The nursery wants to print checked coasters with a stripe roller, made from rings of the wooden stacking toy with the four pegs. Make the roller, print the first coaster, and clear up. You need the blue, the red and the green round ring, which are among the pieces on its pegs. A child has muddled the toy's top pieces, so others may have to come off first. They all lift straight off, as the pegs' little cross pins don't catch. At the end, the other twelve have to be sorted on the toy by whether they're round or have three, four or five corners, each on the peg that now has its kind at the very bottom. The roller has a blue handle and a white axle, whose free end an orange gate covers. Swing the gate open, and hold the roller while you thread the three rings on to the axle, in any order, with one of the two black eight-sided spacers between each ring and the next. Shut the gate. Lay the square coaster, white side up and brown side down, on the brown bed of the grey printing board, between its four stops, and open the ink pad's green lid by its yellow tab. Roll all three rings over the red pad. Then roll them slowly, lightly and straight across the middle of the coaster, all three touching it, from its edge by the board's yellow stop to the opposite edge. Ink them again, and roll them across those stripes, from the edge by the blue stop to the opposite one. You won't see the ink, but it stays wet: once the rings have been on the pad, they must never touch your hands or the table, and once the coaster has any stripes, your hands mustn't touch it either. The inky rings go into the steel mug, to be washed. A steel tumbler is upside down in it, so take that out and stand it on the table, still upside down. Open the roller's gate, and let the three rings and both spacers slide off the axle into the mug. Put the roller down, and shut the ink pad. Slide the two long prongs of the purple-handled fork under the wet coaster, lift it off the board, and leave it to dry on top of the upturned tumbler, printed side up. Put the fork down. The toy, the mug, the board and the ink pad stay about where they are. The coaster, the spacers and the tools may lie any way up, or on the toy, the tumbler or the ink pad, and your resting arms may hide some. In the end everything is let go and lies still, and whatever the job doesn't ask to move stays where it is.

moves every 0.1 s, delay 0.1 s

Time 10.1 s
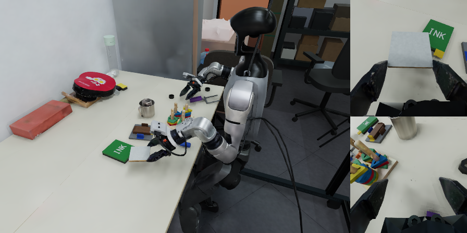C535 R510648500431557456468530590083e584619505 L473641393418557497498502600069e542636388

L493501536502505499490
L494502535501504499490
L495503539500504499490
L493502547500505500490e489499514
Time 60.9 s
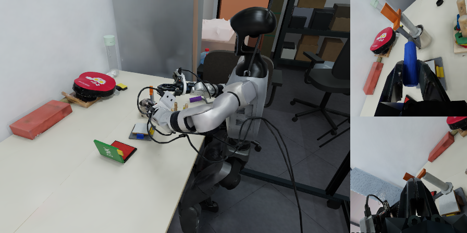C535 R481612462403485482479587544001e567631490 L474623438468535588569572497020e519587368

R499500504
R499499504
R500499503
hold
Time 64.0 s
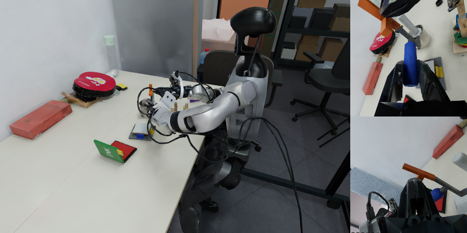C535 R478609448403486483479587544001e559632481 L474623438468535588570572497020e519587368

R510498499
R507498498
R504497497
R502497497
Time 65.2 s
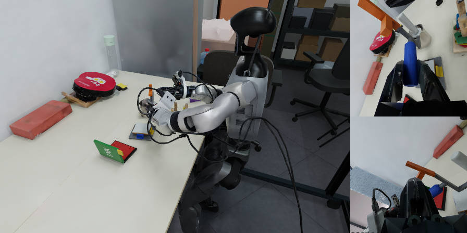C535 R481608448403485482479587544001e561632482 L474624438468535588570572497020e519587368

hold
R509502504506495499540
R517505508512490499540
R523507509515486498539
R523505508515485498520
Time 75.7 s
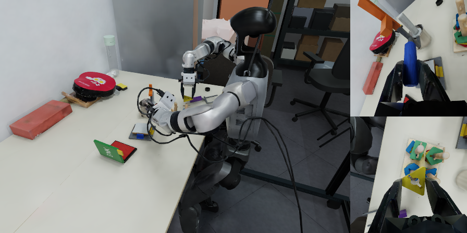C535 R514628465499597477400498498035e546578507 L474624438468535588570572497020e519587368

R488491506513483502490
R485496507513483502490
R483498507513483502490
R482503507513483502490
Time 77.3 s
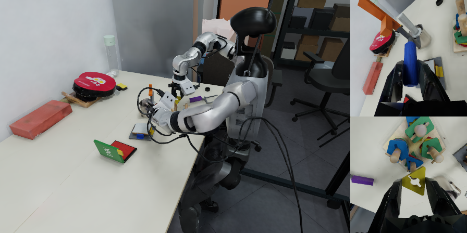C535 R503633468495599513416502446035e536573496 L474624438468535588570572497020e519587368

R499503502
R500502502
R500502501
hold
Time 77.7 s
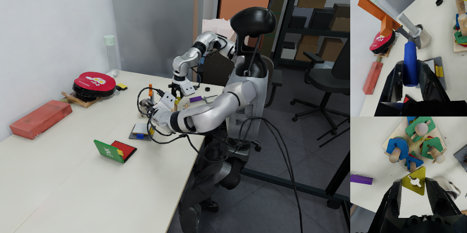C535 R503633469494599513416502445035e536572496 L474624438468535588570572497020e519587368

hold
hold
hold
hold
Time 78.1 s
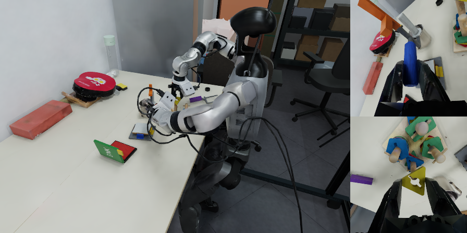C535 R503633469494599514416503446035e536572496 L474624438468535588570572497020e519587368

hold
R500502500
R500505501
R499506501
R499507502499501500490
R499507502
R499506503
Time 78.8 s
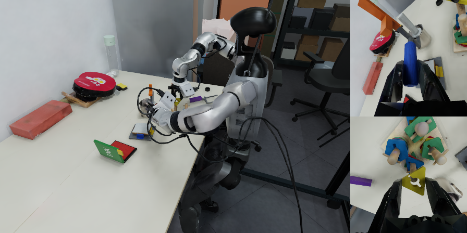C535 R503635469495599513416503446035e536573496 L474624438468535588570572497020e519587368

R498504504
R498503505
R498502505
R498501505
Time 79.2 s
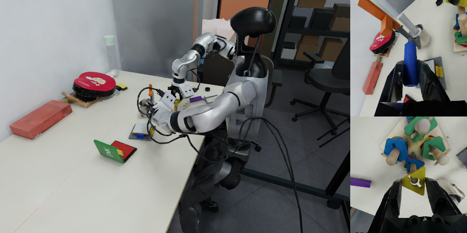C535 R503636469495599512416502446035e536574496 L474624438468535588570572497020e519587368

R498502504494500497490
R499503504486500494490
R499502501481500491490
R499501499480500491490
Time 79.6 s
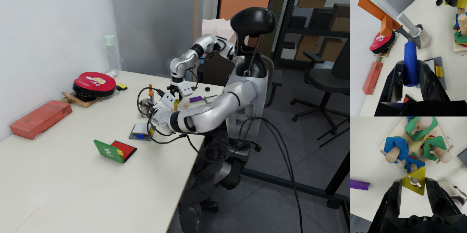C535 R502638471501600500416501446035e537577499 L474624438468535588570572497020e519587368

R500500498480500491490
R500500498481500492490
R499501497487499495490
R499502497494499498490
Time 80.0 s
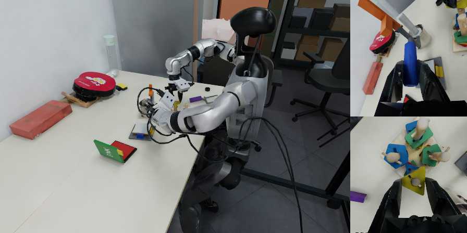C535 R502639471511597480415498447035e538581501 L474624438468535588570572497020e519587368

R500501497
R501500498
hold
hold
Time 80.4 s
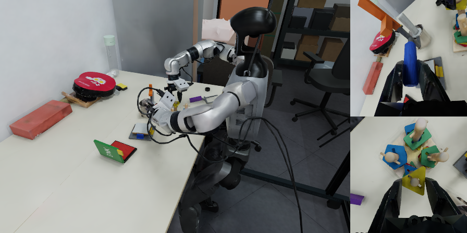C535 R502639471511597479416498446035e538583501 L474624438468535588570572497020e519587368

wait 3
R501510499
R500521500
R499528501
R498530503
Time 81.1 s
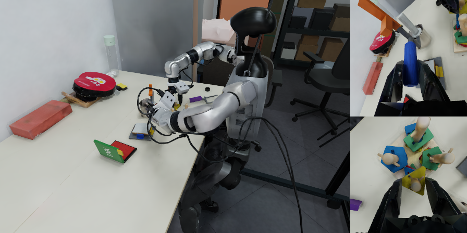C535 R502645470513596477416498446035e537585500 L474624438468535588570572497020e519587368

R499519503502500501514
R499508503502500501512
R499502503501500501507
R499501503
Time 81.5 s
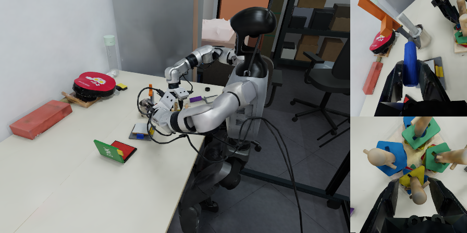C535 R502649469512596477415498447046e537588500 L474624438468535588570572497020e519587368

R500501503
R500501503
R500486502
R501471502
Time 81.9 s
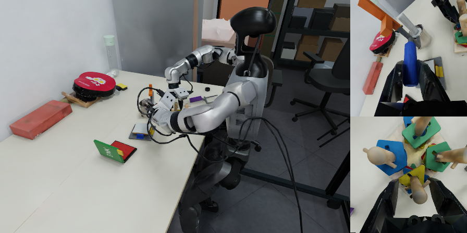C535 R502649470511597477415497447046e537588500 L474624438468535588570572497020e519587368

R501461500
R501459495
R510457493499496498512
R519455491499492498512
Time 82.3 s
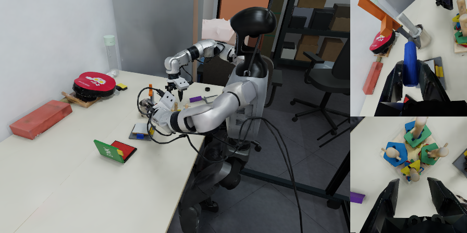C535 R502636471511597479416498446048e539581501 L474624438468535588570572497020e519587368

R523475490499490498506
R520496490498491498500
R516507492499493498500
R512507495499495499500e502495501
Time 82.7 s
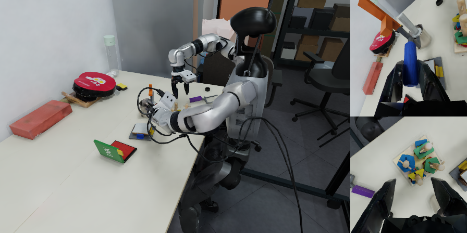C535 R509629468516597479422499437057e542576503 L474624438468535588570572497020e519587368

R510507496500496500500e502494500
R509506497500497499500
R508505496
R507504497499498499500
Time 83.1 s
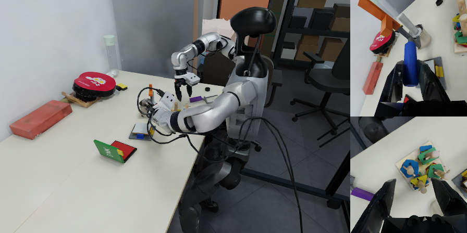C535 R512631467517597481425500434057e542575503 L474624438468535588570572497020e519587368

R507505498500498499500
R506504499
R503503499
hold
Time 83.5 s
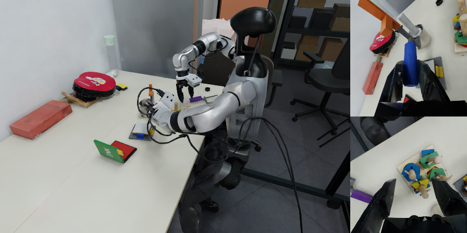C535 R514632467518596481426500432057e542575503 L474624438468535588570572497020e519587368

hold
hold
R500510500500499500500
R500519500
R500523500
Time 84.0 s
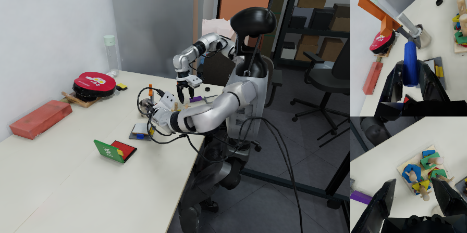C535 R515635466519596480427500432057e542576503 L474624438468535588570572497020e519587368

R498519501
R498516501
R498509501
R499508501
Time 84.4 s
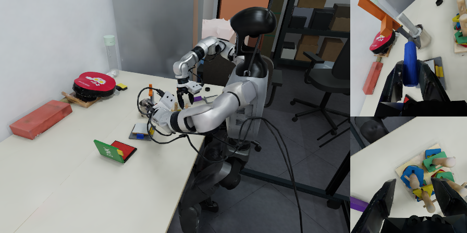C535 R515641466519596481427500432057e541580503 L474624438468535588570572497020e519587368

R499508500
R500509500
R499508500
R499508501
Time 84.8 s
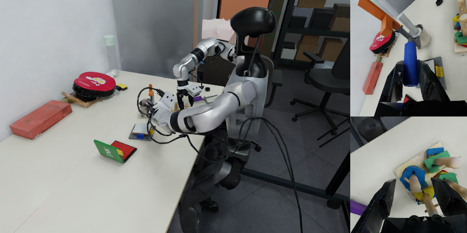C535 R515644466518596481427500432057e540581503 L474624438468535588570572497020e519587368

R499508501
R499505501
R500502500
hold
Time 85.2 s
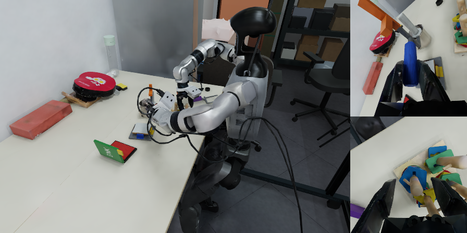C535 R515646467518596481427500432057e540582503 L474624438468535588570572497020e519587368

hold
R500504500
R500507500500499501500
R500506500500499501471
R499503500500499500471
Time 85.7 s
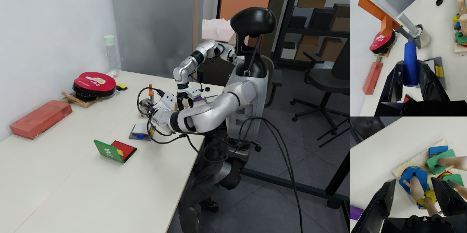C535 R515647466518596481427500432051e540583503 L474624438468535588570572497020e519587368

R500501500500499500483
R500501500500500500486
R500501500500500500486
R500501500500500500486
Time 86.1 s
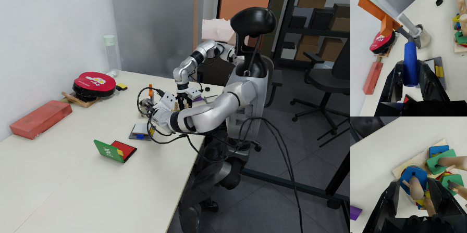C535 R514648466517597481428499431042e540583503 L474624438468535588570572497020e519587368

R500494500
R501487500
R501481500
R500478498
R500478497
R500478497
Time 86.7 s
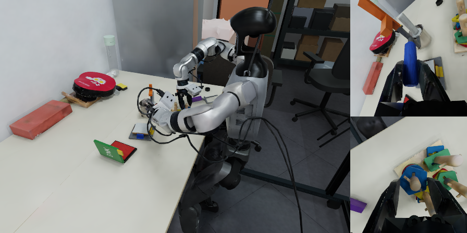C535 R514643467517597482428500431042e541580503 L474624438468535588570572497020e519587368

R500478498
R500478498
R500478497
R501477497
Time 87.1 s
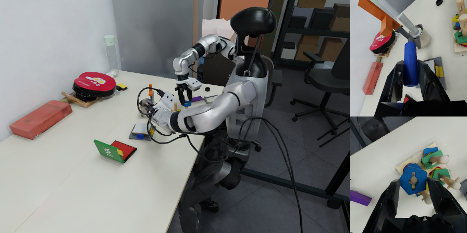C535 R514635467517597482428500431042e542576504 L474624438468535588570572497020e519587368

R501484497
R500491498
R500496498
R500496498
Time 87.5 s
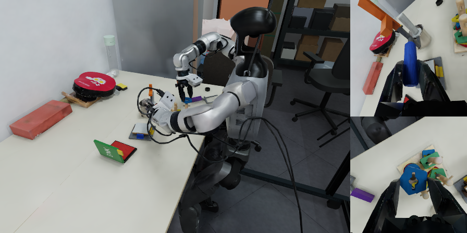C535 R514632467517597482428500431042e543575504 L474624438468535588570572497020e519587368

R500496498
R500496498
R500497498
R500499499
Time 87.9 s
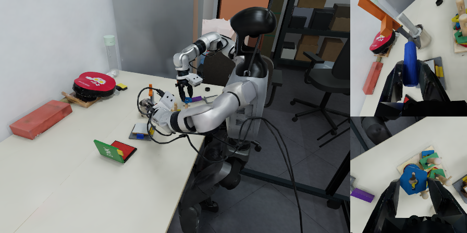C535 R514631467517597481428500431042e543574504 L474624438468535588570572497020e519587368

hold
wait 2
R495493497504504502490 L489492495
R490487493508507505490 L478483490
R488484491511509506490 L470476487
